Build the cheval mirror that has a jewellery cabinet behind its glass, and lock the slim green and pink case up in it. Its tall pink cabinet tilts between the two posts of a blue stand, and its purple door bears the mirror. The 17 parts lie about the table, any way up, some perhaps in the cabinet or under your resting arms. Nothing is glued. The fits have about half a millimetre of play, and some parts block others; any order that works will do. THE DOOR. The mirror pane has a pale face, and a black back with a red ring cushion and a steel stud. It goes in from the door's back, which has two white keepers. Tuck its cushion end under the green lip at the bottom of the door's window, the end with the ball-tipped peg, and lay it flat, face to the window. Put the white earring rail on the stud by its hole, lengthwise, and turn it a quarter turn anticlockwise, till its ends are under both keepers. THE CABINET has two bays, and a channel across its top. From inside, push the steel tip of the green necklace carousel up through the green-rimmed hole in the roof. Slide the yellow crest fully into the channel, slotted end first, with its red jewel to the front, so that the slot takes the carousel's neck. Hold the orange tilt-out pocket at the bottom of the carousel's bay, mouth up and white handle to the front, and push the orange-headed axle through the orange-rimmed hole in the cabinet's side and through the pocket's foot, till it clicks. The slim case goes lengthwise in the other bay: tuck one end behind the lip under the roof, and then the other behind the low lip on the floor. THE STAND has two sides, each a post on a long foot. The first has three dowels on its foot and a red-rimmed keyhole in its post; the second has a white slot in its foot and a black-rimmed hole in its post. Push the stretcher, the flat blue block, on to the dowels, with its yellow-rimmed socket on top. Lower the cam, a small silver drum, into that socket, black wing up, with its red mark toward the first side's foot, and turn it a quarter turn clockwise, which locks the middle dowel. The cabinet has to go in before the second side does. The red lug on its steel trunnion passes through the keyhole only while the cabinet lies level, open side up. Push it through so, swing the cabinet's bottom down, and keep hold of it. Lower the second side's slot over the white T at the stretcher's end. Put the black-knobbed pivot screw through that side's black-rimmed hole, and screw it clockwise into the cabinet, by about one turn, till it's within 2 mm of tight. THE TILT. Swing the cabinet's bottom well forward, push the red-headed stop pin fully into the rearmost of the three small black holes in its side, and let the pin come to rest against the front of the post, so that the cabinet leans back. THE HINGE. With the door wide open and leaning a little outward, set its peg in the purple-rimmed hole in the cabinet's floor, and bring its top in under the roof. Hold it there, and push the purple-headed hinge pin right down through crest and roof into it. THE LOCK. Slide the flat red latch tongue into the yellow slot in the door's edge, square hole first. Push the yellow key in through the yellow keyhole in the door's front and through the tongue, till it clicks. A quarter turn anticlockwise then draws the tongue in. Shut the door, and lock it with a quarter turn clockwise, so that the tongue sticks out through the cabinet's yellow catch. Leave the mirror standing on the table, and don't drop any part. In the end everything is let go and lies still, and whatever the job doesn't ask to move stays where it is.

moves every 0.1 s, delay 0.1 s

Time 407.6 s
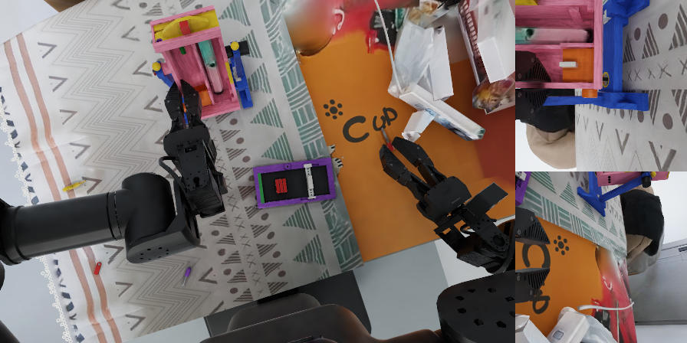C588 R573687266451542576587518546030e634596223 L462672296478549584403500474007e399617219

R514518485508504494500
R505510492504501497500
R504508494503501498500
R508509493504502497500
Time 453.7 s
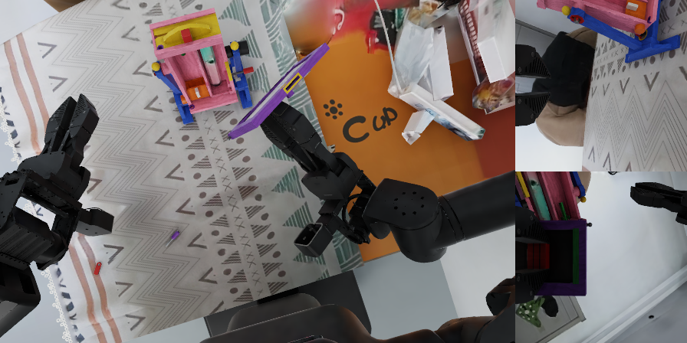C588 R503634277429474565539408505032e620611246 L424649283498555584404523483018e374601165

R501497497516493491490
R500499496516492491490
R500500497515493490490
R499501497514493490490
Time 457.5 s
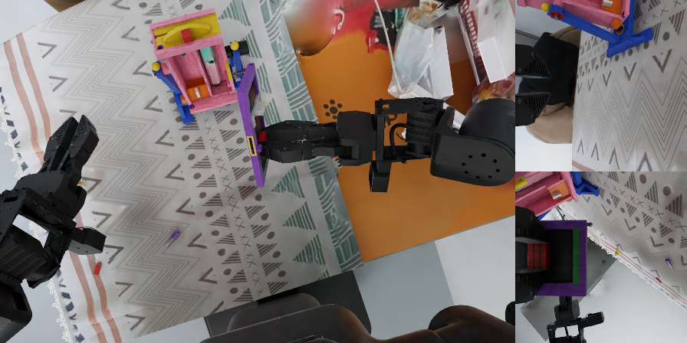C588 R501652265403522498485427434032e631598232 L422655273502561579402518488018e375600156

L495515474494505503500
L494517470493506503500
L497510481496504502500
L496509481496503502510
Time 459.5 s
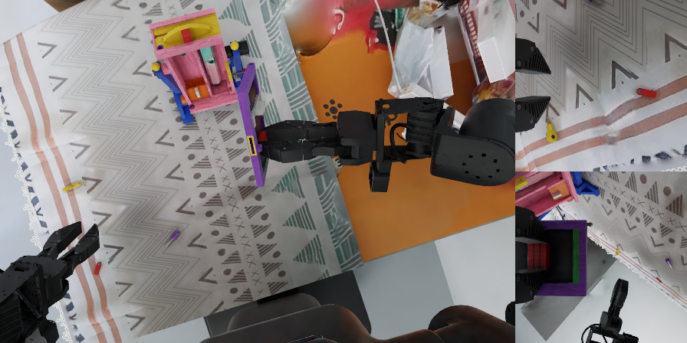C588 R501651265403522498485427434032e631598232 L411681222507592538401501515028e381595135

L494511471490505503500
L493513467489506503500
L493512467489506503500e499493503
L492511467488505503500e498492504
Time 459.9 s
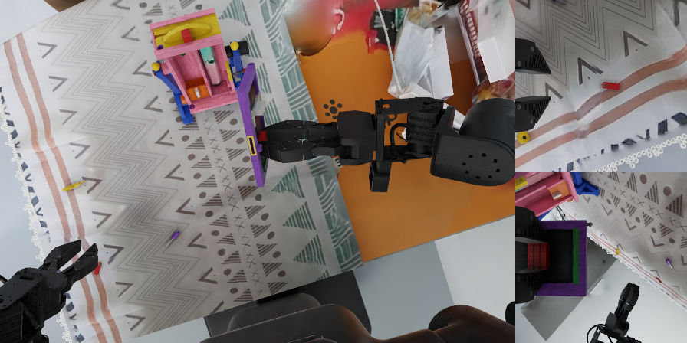C588 R501651265403522498485427434032e631598232 L408686209505597524403500523028e381594135

L492510470489504503500
L495506482493502501500
L496505485495502501500
L497505485495503501500
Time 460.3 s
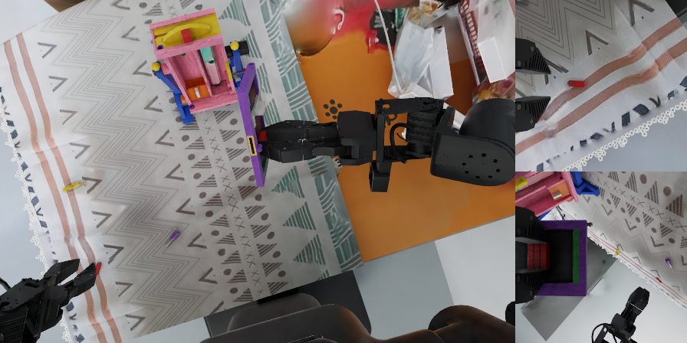C588 R501651265403522498485427434032e631598232 L405689200503599512404499527028e381592137

L498505484494502501500
L498504487495502501500
L497503490496502501500
L499502492497501501500
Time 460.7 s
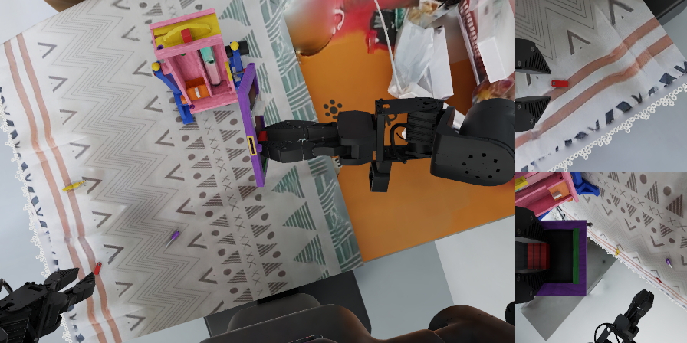C588 R501651265403522498485427434032e631598232 L404690195502600505405500530028e380592138

L499502493498501501500
L499502493498501500500e499494503
L500503492497501500500e499493504
L498502493497501501500
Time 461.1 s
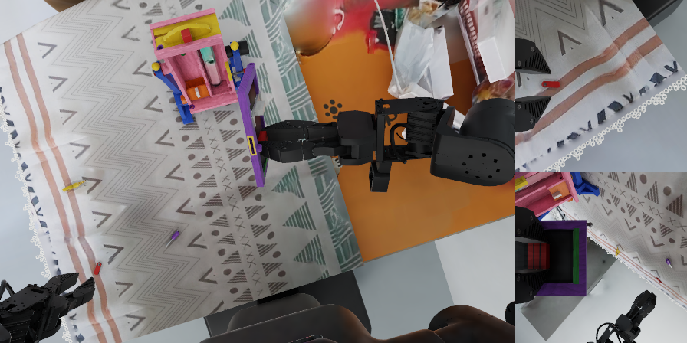C588 R501651265403522498485427434032e631598232 L404691192501600502405500531028e380591138

L499501496
hold
hold
hold
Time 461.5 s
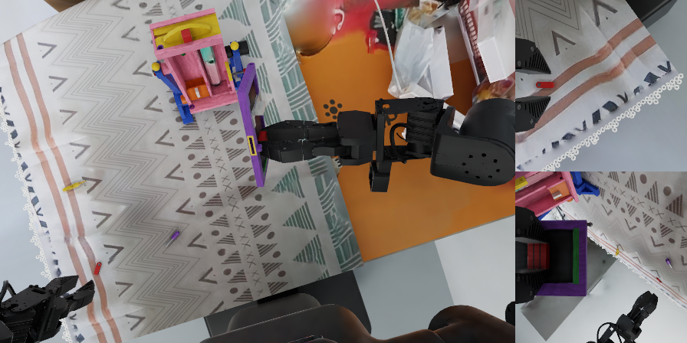C588 R501651265403522498485427434032e631598232 L404691191500600501405500532028e380591140

L500514501
L501528502499501500500
L504529498498501499494
L503523497498500499494
L503518497499500499495
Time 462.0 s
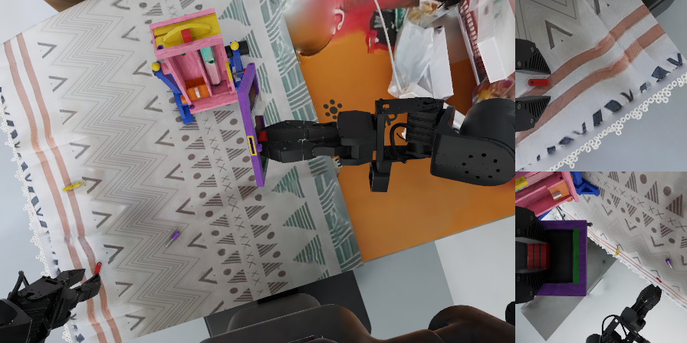C588 R501651265403522498485427434032e631598232 L403701192500600500406500533024e378594143

L502515497
L502509497
L502503498
L501501500500500500477
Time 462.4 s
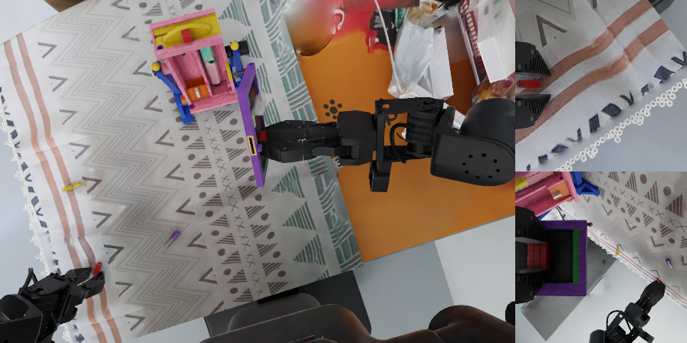C588 R501651265403522498485427434032e631598232 L403705191500600500406500533023e378596144

L501501500500500500477
L501500499500500500485
L501500499500500500491
L501500499500500500491
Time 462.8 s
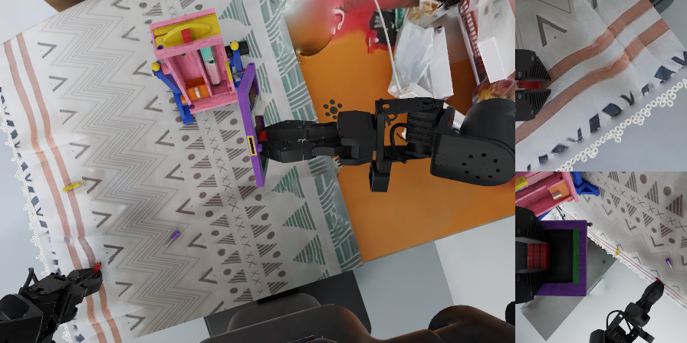C588 R501651265403522498485427434032e631598232 L404705192500600500406500533010e378595144

L501501499500500500491
L501492499
L501483499
L499478503
L498478503
L498487503
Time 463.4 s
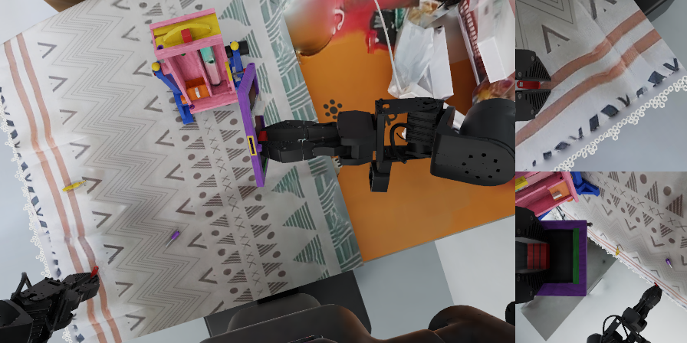C588 R501651265403522498485427434032e631598232 L404697191500600499406500533010e378593143

L498496503e500494501
Le499495502
hold
hold
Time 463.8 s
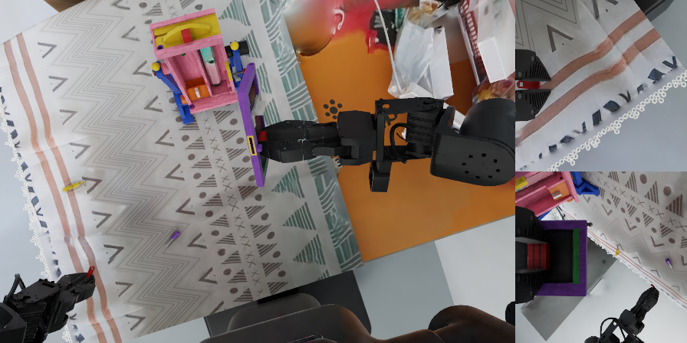C588 R501651265403522498485427434032e631598232 L403696191499600500406499533010e378592143

hold
hold
L512492507496497494491
L523485514493493489491
L513488518496495493491
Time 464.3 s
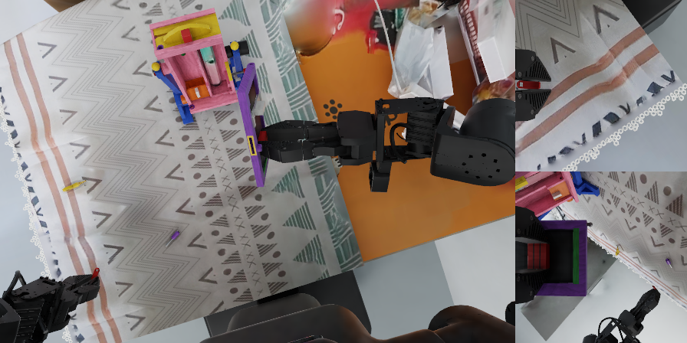C588 R501651265403522498485427434032e631598232 L410693193509599494405510528010e377595146

L513489516496495493491
L521485516493493490491
L514489515495495493491
L514490515495495492491
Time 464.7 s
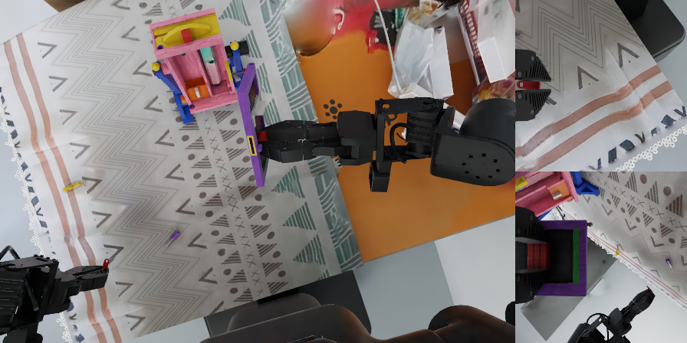C588 R501651265403522498485427434032e631598232 L416688199521597488405523520010e375601155

L522485516493493489491
L515489514496494492491
L515490513495495492491
L523484516493494489491
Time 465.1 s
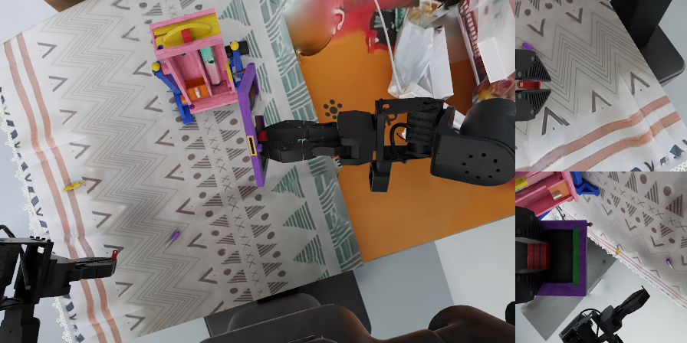C588 R501651265403522498485427434032e631598232 L425682204536592482408538509010e375606162

L516490513495495493491
L515490513495494493491
L522485516493493489491
L516490513494495492491
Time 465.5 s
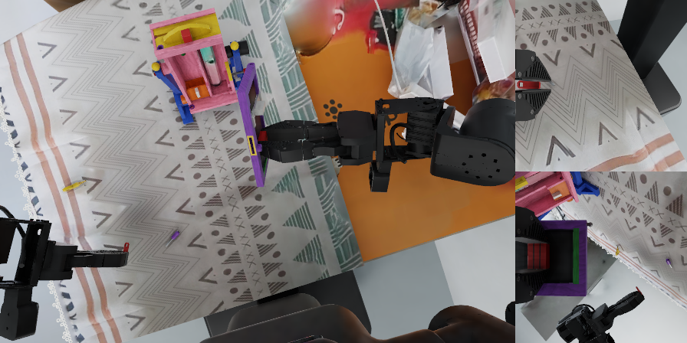C588 R501651265403522498485427434032e631598232 L434676210551583478414551497010e376610169

L516490513494495492491
L523485516493494490491
L516490513495495493491e503511510
L516489512495495492491e504512508
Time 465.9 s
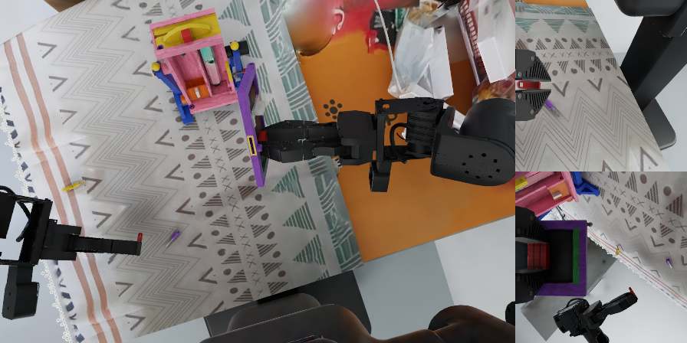C588 R501651265403522498485427434032e631598232 L441671216561575476421560487010e377613174

L523485515493493489491
L517490513495495492491
L517489512494495492491
L523484516492493489491
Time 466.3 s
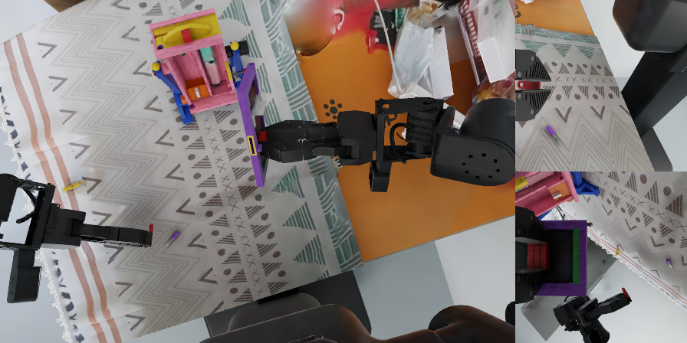C588 R501651265403522498485427434032e631598232 L450665221573563475432569475010e378617178

L518489512495495492491
L517489512495495492491
L523485516493494489491
L518489512494496492491
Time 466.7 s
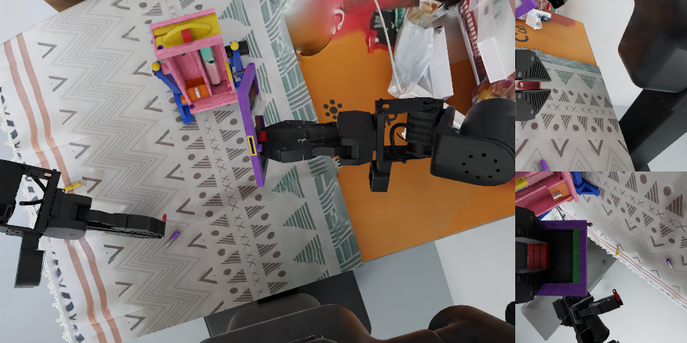C588 R501651265403522498485427434032e631598232 L459659227584550477445575463010e379619181

L518489511494495492491
L523485516493493489491e506514504
L518489512494495491491e506514503
L518488512494495491491
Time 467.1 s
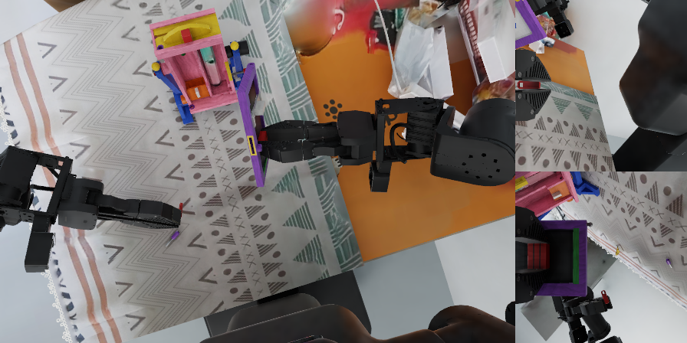C588 R501651265403522498485427434032e631598232 L466654232591537480458578453010e381623184

L523483516493493489491
L518488512495495492491
L518488511495496491491
L523483516493494488491
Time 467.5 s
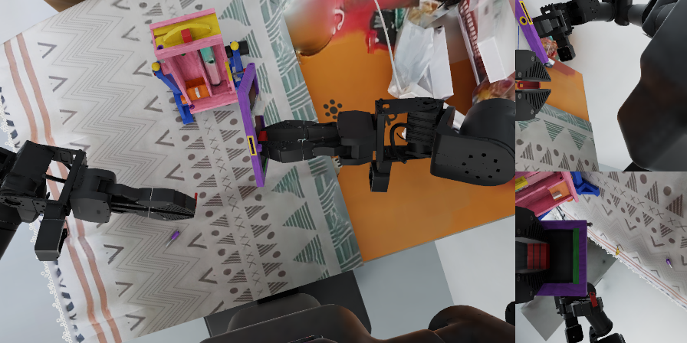C588 R501651265403522498485427434032e631598232 L474647238596522485474578443010e383627185

L518489512494495492491
L518488512495495492491
L523483516493494489491
L519488510494496491491
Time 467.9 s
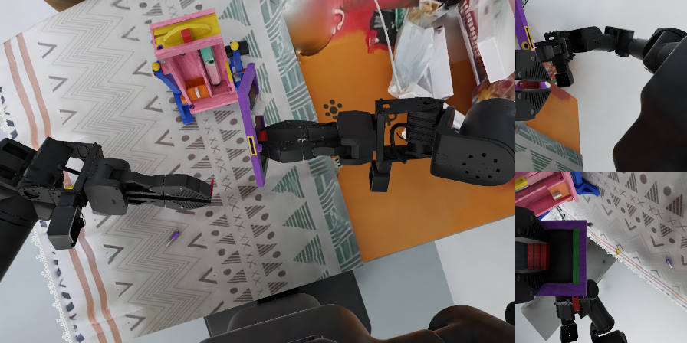C588 R501651265403522498485427434032e631598232 L483641245600507493490575434009e386631187

L517489510495496492491e508513500
L519487512494495491491
L519486511495495491491
L510493506497497495491
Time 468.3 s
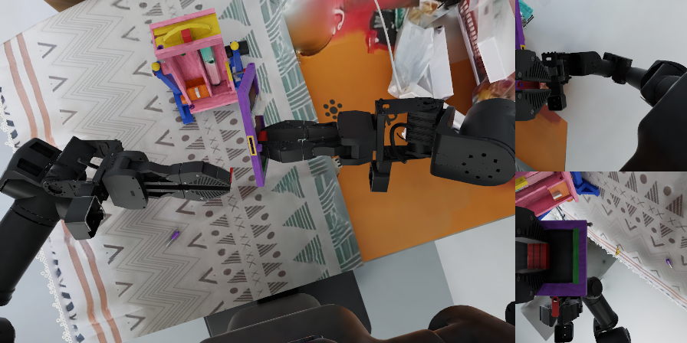C588 R501651265403522498485427434032e631598232 L490636250600494500504570429010e388635187

L508494504498498496491
L509493506497498496491
L510493505497498496491
L508494505498498496491
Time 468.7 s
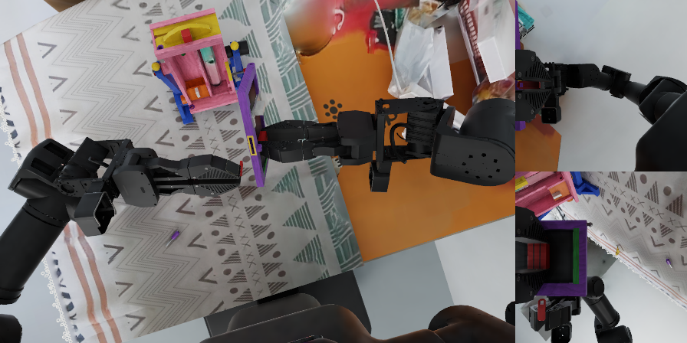C588 R501651265403522498485427434032e631598232 L493634252599489504510567426010e390637188

L506496503499499497491
L505497503499499497491
L505497504498499498491
L505497504498499498491
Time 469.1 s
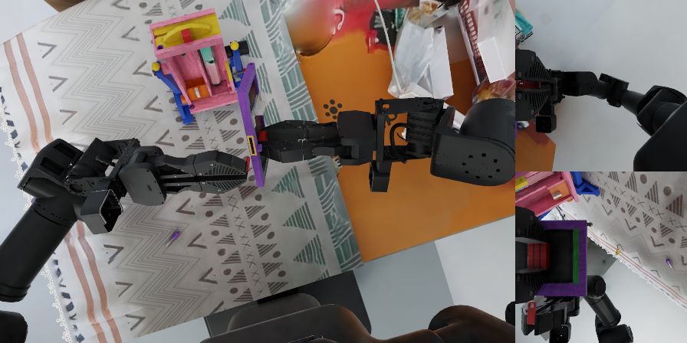C588 R501651265403522498485427434032e631598232 L496633253599486506514565425010e391638189

L505496503499499497491
L504498501
hold
hold
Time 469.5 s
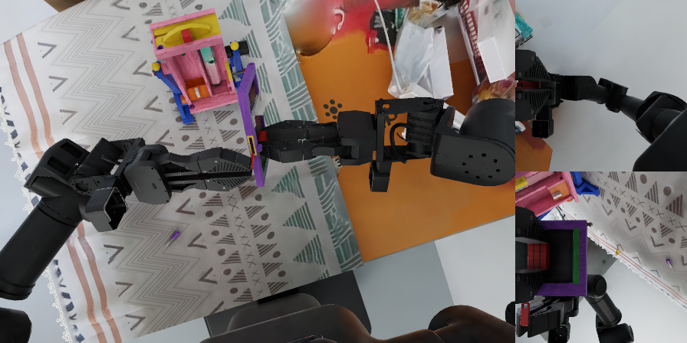C588 R501651265403522498485427434032e631598232 L497631254598483507516564425010e392639189

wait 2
L500501502
L499502503501501498491
L499503503501501497491
L499504504501501497491
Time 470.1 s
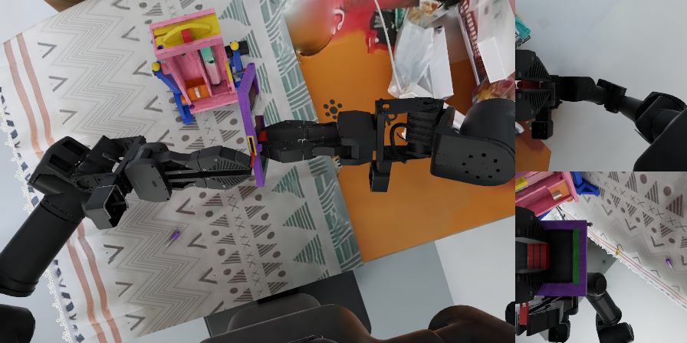C588 R501651265403522498485427434032e631598232 L497632255598480506517564425010e393640190

L499503502
L500502501
hold
hold
